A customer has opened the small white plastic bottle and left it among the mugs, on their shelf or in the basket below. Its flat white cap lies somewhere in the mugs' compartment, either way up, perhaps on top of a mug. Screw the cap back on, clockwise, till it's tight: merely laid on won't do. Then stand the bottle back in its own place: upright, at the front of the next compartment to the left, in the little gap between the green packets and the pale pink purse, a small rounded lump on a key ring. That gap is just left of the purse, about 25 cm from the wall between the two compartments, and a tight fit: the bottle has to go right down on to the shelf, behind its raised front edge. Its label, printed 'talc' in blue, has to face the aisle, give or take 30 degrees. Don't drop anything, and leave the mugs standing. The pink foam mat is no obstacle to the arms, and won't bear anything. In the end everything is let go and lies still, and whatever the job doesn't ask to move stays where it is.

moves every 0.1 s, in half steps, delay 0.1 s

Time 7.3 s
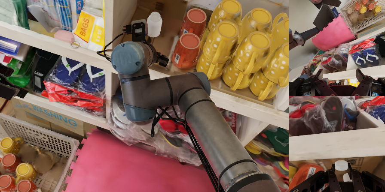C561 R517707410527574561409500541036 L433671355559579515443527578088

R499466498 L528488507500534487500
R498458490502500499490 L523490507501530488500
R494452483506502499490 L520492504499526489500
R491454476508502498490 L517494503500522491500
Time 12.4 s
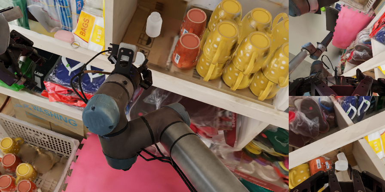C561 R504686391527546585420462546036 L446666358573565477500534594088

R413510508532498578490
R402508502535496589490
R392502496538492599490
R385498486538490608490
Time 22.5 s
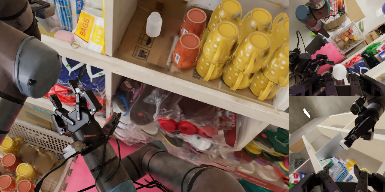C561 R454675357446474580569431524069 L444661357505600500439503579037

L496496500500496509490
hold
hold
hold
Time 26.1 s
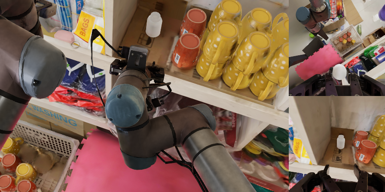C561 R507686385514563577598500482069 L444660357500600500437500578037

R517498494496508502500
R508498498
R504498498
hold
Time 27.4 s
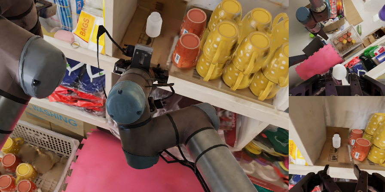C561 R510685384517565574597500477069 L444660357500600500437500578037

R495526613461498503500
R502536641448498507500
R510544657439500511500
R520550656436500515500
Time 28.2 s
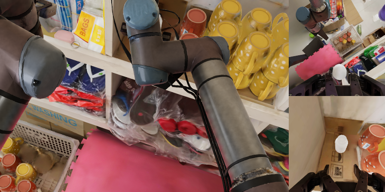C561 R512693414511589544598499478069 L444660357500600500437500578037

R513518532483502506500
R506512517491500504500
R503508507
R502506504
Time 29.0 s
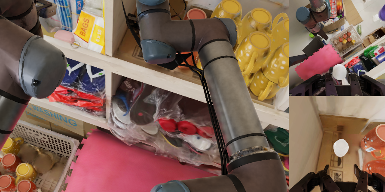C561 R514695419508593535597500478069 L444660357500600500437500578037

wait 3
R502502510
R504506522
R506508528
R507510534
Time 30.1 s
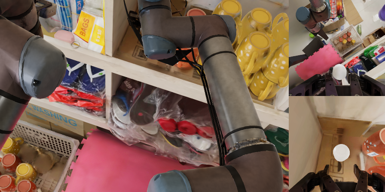C561 R515697424508593535597500478069 L444660357500600500437500578037

R506506526
R506506526
R505506524
R506504522
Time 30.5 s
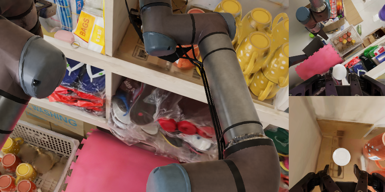C561 R516698427508593535597500478069 L444660357500600500437500578037

R505504520
R504502518
R504502518
R503502516
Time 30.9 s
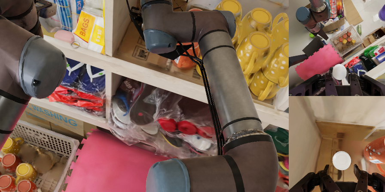C561 R516699430508593535597500478069 L444660357500600500437500578037

R504502514
R504502514
R503502512
R502502508
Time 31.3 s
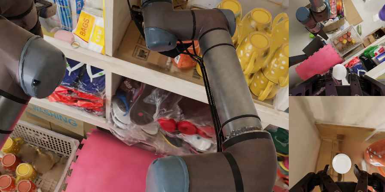C561 R517699431508593535597500478069 L444660357500600500437500578037

R502502508
R502502508
R502500508
R502500508
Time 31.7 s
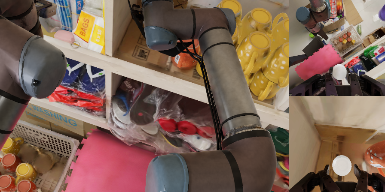C561 R517699433508593535597500478069 L444660357500600500437500578037

R502500508
R502500508
R502502508
R502502508
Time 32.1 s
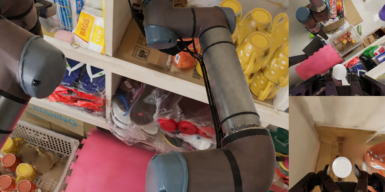C561 R517699434508593535597500478069 L444660357500600500437500578037

R503502507
R503500507
R503500507
R501500506
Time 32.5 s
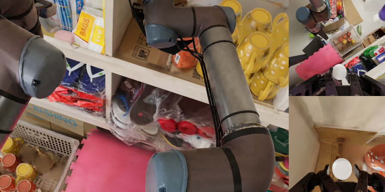C561 R517700435508593535597500478069 L444660357500600500437500578037

R500500504
R501500502500500500460
R500500500500500500460
R500500500500500500460
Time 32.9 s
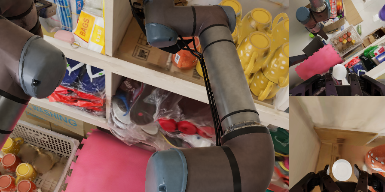C561 R517700435508593535597500478069 L444660357500600500437500578037

hold
R500500500500500500460
R500500500500500500460
R500500500500500500460
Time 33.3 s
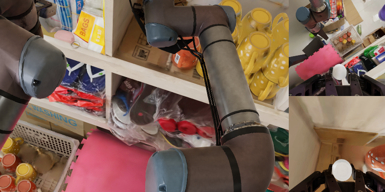C561 R517700435508593535597500478051 L444660357500600500437500578037

R500500500500500500460
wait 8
R496486482
R492472464
R489472452
R485476445
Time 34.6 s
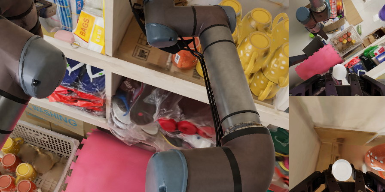C561 R517699434508593535597500478051 L444660357500600500437500578037

R488484446
R488492446
R489494448
R487496449
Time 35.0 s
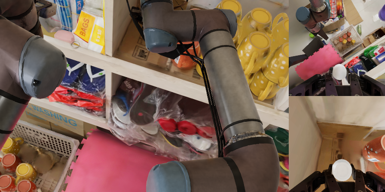C561 R516697428508593535597500478051 L444660357500600500437500578037

R489496459
R489496459
R489496459
R489498454
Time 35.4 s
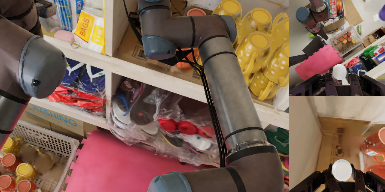C561 R514696422508593535597500478051 L444660357500600500437500578037

R489498452
R488498450
R488498450
R489498459
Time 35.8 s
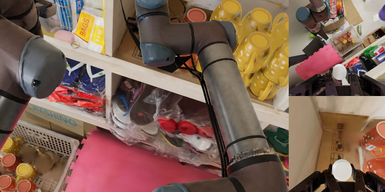C561 R513696418508593535597500478051 L444660357500600500437500578037

R490498460
R492498464
R492500464
R491500467
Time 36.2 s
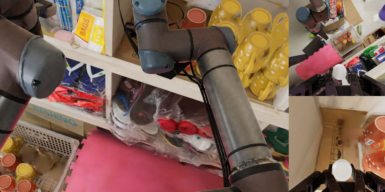C561 R512696412508593535597500478051 L444660357500600500437500578037

R492500468
R494500472
R494500474
R495500476
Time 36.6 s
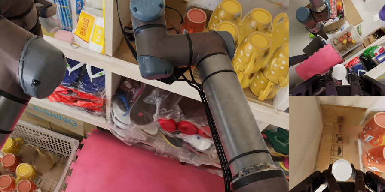C561 R511697409508593535597500478051 L444660357500600500437500578037

R494500478
R495500480
R496500482
R496500486
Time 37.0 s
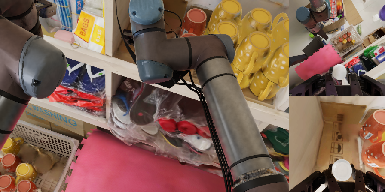C561 R511697406508593535597500478051 L444660357500600500437500578037

R498502490
R498504492
R499506494
R498506496
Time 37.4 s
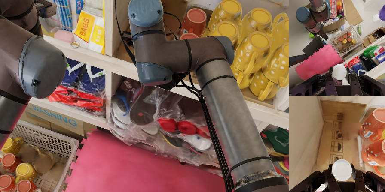C561 R510697405508593535597500478051 L444660357500600500437500578037

R498506496
R498506496
R498506496
R499506498
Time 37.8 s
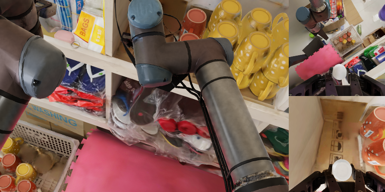C561 R510698405508593535597500478051 L444660357500600500437500578037

R499506498
R499506498
R499506498
R499504498
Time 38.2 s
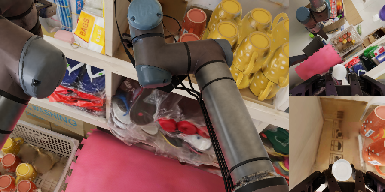C561 R510699405508593535597500478051 L444660357500600500437500578037

hold
R499502498500500500516
R499500498500500500516
R499500498500500500516
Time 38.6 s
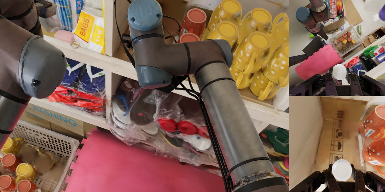C561 R510700405508593535597500478051 L444660357500600500437500578037

R499500498500500500515
R499500498500500500515
hold
hold
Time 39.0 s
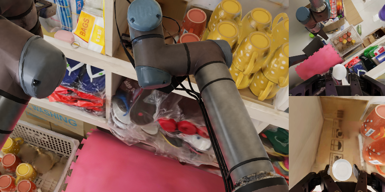C561 R510700404508593535597500478066 L444660357500600500437500578037

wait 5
R501500502514498498500
R502498504531496494500
R502498504543492493500
R500498504554492492500
R500498504557490491500
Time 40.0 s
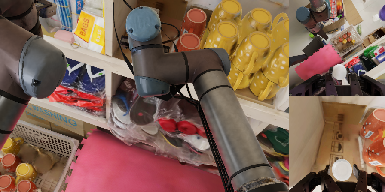C561 R510700405509589544598501479066 L444660357500600500437500578037

R500498504560490492500
R502498504562490491500
R501496502562490491500
R501496502562488491500
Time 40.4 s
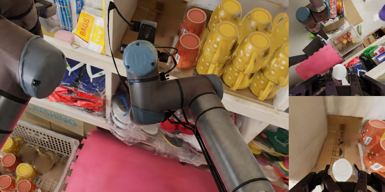C561 R510699406509575565599502484066 L444660357500600500437500578037

R500496500562488491500
R500496500562488491500
R500500500562490491500
R500498500562490491500
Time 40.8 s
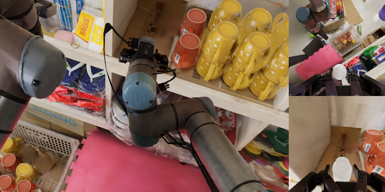C561 R510699406508555583599502489066 L444660357500600500437500578037

R500498500562490491500
R502500499548492493500
R501502497531494494500
R501502497518496496500
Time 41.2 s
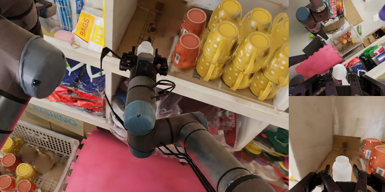C561 R510698407506533594600501494066 L444660357500600500437500578037

R502504499508498498500
hold
R500504500
R500504500
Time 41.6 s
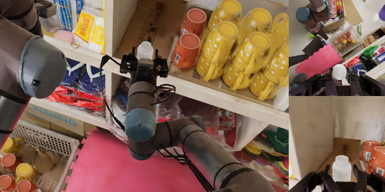C561 R510698406505527596600500495066 L444660357500600500437500578037

hold
hold
hold
hold
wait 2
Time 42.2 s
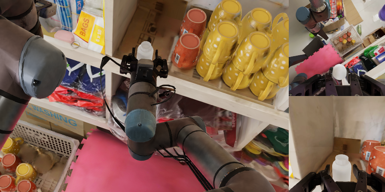C561 R510698406505528596600500495066 L444660357500600500437500578037

hold
hold
hold
hold
R500496500500500500460
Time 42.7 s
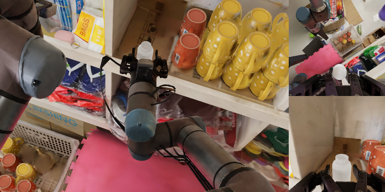C561 R510699406505528596600500495066 L444660357500600500437500578037

R500498500500500500460
R500498500500500500460
hold
R500500500500500500460
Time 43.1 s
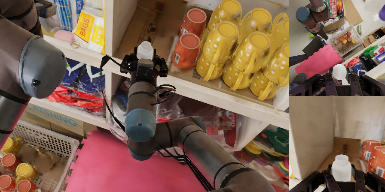C561 R510698406505528596600500495052 L444660357500600500437500578037

R500500500500500500460
R500500500500500500460
R500500500500500500460
hold
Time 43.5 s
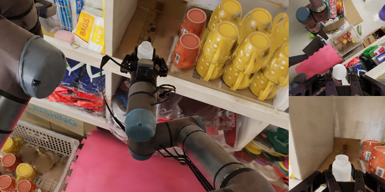C561 R510698406505528596600500495050 L444660357500600500437500578037

hold
R500500500
hold
R500480500
R500458500
R493424490500498500490
R486396480500496500490
R479410470500494500490
R476432463500492500490
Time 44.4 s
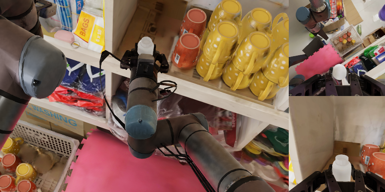C561 R510691405505528596600500495050 L444660357500600500437500578037

R474458459500490500490
R473478457500490500490
R473490457500490500490
R473496457500490500490
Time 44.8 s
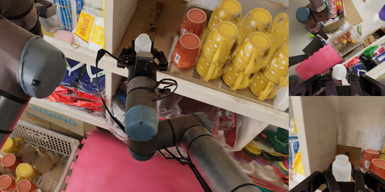C561 R507684401501528596600500499050 L444660357500600500437500578037

R471496458500490500490
R471498458500490500490
R471498456500490500490
R471498456500490500490
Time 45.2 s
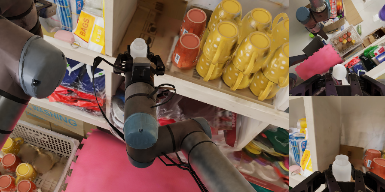C561 R504683397498527596600500502050 L444660357500600500437500578037

R472498455500488500490
R472498455499488498490
R473498457499488498490
R471498458499490498490
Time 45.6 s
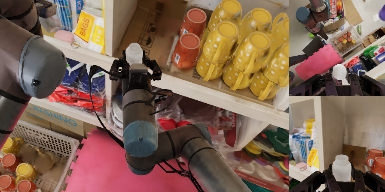C561 R501682392494527596600500507050 L444660357500600500437500578037

R471498458500490500490
R471498458500490500490
R470498459500490500490
R468498460500488500490
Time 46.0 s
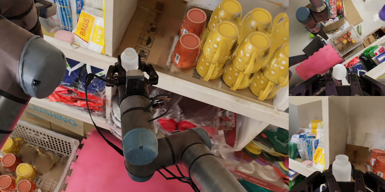C561 R497682386489527596599500511050 L444660357500600500437500578037

R464500462500488500490
R463500464498488501490
R463500464497488499490
R463500464497488499490
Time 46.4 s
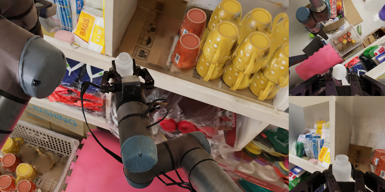C561 R493681381485527595599500516050 L444660357500600500437500578037

R463500464499488498490
R463500464500488500490
R461500468500488500490
R458500471500488500490
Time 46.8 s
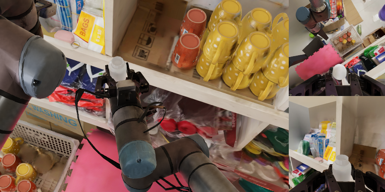C561 R489681377480528594598500521050 L444660357500600500437500578037

R456500472500486500490
R455500475500486500490
R455500475500486500490
R453500476500486500490
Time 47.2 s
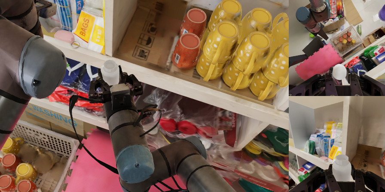C561 R484680374475527593597500526050 L444660357500600500437500578037

R453500476500486500490
R454498477500486500490
R452498478500486500490
R453500480499486498490
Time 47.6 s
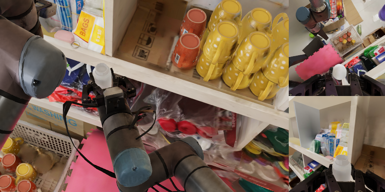C561 R478680371470527591595500531050 L444660357500600500437500578037

R452500483499486498490
R450502484499486498490
R450502484500486500490
R450502484500486500490
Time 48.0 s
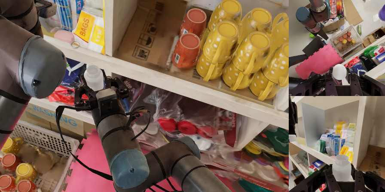C561 R473680369465527589593500537050 L444660357500600500437500578037

R450502484500486500490
R451500485500486500490
R451500485500486500490
R451500485500486500490
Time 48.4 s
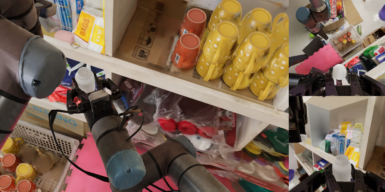C561 R467680367460527587591500542050 L444660357500600500437500578037

R449500486500486500490
R448500484500486500490
R448500484499486498490
R450500484499486498490
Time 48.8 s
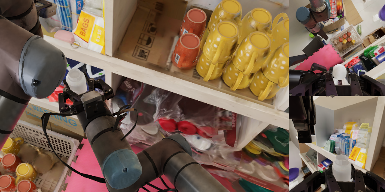C561 R461679365455527585588500547050 L444660357500600500437500578037

R450502484499486498490
R450502484500486500490
R450502484500486500490
R451500485500486500490
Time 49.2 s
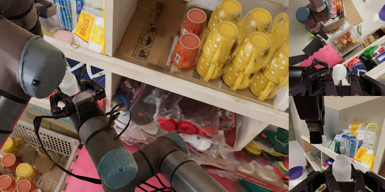C561 R455679363450528582586500552050 L444660357500600500437500578037

R454498486500488500490
R456498487500488500490
R459498488498488501490
R462500489497490499490
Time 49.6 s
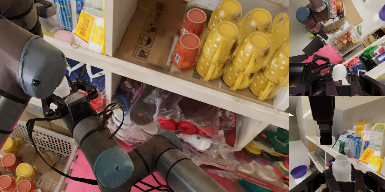C561 R450679362446527580583500556050 L444660357500600500437500578037

R466500489499490498490
R469500490499492498490
R472500491500492500490
R474500492500492500490
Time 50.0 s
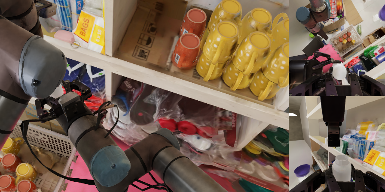C561 R446678360443528577581500559050 L444660357500600500437500578037

R477500493500494500490
R481500493
R484482494500496500490
R484466494
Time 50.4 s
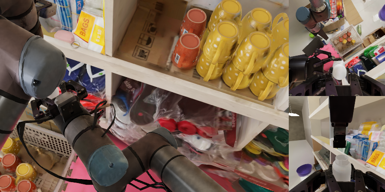C561 R443678359441528576579500561050 L444660357500600500437500578037

R488468497
R492472497
R495482498
R497490499
